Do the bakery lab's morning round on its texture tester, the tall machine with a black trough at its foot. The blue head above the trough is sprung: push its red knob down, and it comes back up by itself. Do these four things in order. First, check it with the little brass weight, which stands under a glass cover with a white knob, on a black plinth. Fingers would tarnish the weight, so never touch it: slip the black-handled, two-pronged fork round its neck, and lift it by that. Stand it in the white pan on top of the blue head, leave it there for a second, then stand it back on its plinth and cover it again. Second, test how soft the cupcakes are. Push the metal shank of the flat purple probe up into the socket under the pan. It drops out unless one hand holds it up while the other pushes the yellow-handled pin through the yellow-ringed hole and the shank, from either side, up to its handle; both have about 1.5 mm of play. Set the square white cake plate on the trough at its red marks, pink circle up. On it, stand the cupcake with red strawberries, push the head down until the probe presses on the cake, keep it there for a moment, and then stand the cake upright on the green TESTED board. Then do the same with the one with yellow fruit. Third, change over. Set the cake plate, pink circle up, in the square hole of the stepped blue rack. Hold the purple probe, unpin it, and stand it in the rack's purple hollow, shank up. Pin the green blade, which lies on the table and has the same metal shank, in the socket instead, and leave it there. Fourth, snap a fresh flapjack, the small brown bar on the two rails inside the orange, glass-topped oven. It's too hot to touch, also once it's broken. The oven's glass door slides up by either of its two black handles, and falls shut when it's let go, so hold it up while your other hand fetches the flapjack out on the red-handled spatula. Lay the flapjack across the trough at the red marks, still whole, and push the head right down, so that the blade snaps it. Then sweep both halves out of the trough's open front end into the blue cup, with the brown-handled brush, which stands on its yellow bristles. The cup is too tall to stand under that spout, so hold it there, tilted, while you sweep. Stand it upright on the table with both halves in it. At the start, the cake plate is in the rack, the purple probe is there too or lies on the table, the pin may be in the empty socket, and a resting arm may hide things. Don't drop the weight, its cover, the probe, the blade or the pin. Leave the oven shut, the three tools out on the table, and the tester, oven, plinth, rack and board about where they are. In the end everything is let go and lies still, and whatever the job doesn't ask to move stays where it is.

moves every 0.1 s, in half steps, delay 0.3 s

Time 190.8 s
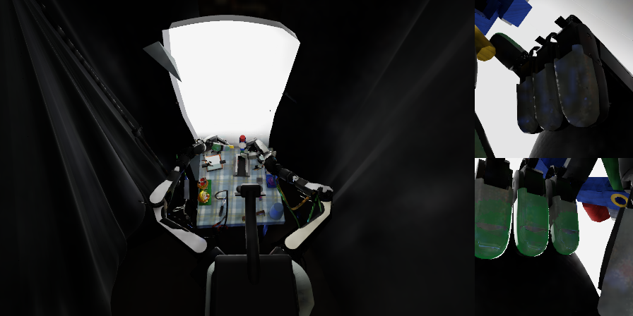C557 R506763430402483504495501400018 L486753430597477510503551586012

L511496501
L513498500
L513498500
L513496500
L510498499
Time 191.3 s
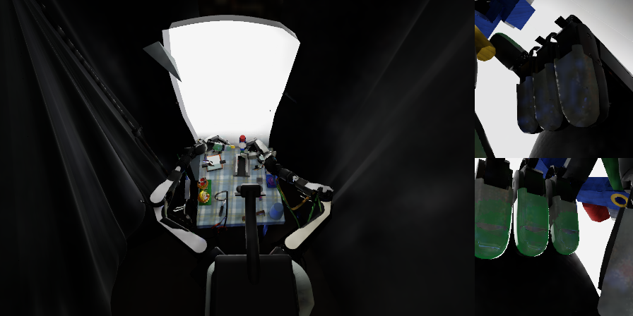C557 R506763430402483504495501400018 L488753430597477510503551586012

L508498501
hold
hold
hold
hold
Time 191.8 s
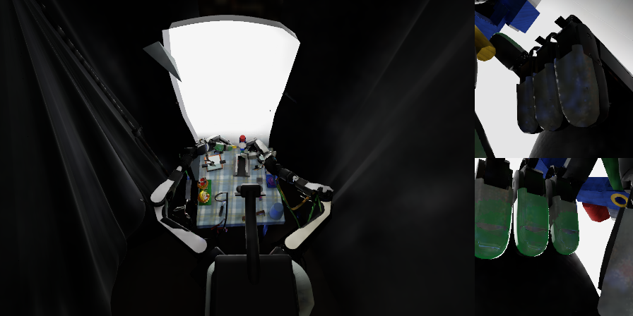C557 R506763430402483504495501400018 L490753430597477510504551586012

L508498501
L516500500
L514500498
L518500500
L520500499
L517500499
R498502501498500501520 L514500498
